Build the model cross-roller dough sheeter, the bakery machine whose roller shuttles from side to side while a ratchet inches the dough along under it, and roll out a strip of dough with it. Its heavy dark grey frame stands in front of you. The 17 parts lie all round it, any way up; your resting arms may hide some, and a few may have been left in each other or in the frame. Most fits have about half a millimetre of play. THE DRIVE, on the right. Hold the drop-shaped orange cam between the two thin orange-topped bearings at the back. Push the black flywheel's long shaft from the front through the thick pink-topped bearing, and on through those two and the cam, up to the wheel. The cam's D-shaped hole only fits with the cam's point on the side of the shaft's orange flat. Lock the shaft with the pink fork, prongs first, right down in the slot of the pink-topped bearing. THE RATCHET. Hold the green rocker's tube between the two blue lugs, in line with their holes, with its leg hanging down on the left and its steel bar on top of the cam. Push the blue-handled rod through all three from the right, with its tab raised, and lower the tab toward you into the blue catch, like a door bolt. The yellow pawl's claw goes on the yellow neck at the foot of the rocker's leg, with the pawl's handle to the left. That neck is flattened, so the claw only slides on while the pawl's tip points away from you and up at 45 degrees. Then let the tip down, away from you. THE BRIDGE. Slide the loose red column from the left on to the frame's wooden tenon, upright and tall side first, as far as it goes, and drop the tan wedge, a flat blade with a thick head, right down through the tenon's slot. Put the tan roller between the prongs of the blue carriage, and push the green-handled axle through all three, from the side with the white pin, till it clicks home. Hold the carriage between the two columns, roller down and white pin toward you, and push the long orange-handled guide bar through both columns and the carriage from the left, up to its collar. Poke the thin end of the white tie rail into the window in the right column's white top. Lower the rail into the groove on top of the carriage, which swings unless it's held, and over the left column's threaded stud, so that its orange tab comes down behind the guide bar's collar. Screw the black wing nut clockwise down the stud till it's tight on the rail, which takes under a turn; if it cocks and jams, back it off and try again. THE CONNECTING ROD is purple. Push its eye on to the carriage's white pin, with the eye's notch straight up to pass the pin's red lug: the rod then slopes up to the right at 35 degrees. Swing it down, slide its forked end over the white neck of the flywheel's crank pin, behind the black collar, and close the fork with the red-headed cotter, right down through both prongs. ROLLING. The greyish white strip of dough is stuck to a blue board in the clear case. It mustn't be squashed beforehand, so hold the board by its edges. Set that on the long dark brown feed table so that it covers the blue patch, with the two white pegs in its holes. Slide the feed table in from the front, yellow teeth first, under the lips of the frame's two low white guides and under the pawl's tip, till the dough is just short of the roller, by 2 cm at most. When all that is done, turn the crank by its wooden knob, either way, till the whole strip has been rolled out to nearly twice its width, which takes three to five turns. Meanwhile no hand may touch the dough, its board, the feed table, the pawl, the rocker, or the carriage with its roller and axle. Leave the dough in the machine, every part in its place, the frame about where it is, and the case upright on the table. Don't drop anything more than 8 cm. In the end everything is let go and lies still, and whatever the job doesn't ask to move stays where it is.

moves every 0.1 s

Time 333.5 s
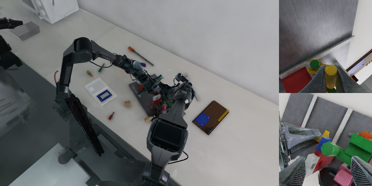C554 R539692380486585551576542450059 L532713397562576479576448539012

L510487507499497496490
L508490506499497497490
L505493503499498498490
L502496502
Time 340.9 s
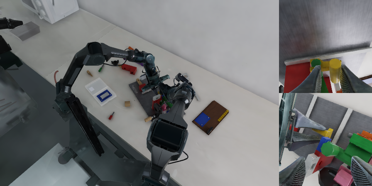C554 R539692380486585551576542450059 L533714397534587464587485546025

L495490505500500500522
L491479509500500500522
L485472515499500501511
L481472519
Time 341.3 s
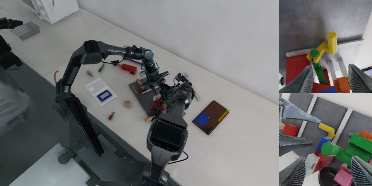C554 R539692380486585551576542450059 L532707399536586464587483546046

L475484528498496504500
L472494533497493504500
L469503535497491505500
L467509534496490506500
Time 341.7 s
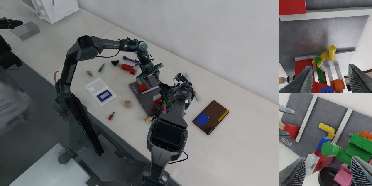C554 R539692380486585551576542450059 L524704411536587466583487554046

L467511532496489505500
L468511531496489504500
L478508522497492502500
L479507523497491502500
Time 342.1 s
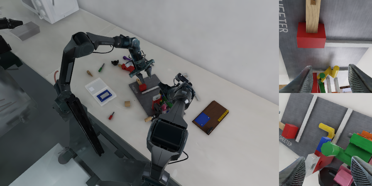C554 R539692380486585551576542450059 L514707419535587467577493563046

L476507526497490502500
L472508531497488502500
L478507525497491501500
L479506525498490501500
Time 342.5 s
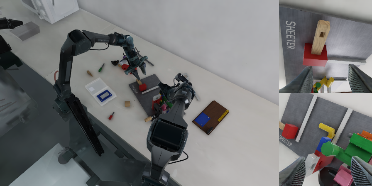C554 R539692380486585551576542450059 L507709428537587469570496571046

L477505528498489500500
L473505532497487501500
L480504525497490500500
L480504526498490500500
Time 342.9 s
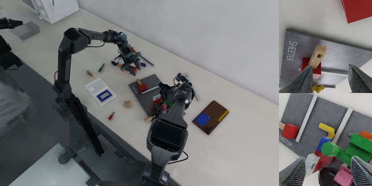C554 R539692380486585551576542450059 L500710437540587472561497580046

L478505528498489500500
L474505533497488500500
L479504525498490500500
L479505525498491500500
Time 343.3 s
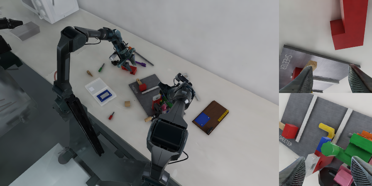C554 R539692380486585551576542450059 L493711446543587477551498586046

L478506524498491500500
L478506525497490500500
L479507523497491500500
L486506514497494500500
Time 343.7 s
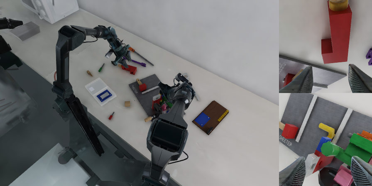C554 R539692380486585551576542450059 L487711454546587481542498591046

L488507511498495500500
L490507510498495500500
L489508510498495500500
L489508508497496500500
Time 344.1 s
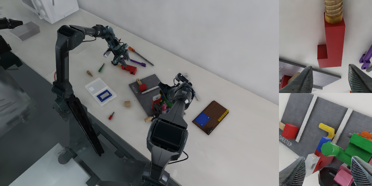C554 R539692380486585551576542450059 L484711457547587482538498592046

L490508507497497500500
L491508506497497501500
L492507506497497501500
L492507507498496500500
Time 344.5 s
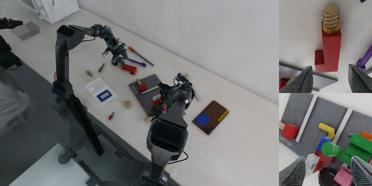C554 R539692380486585551576542450059 L482712460547587483536499593046

L494506506498497500500
L495506503
L497505501
L498505501
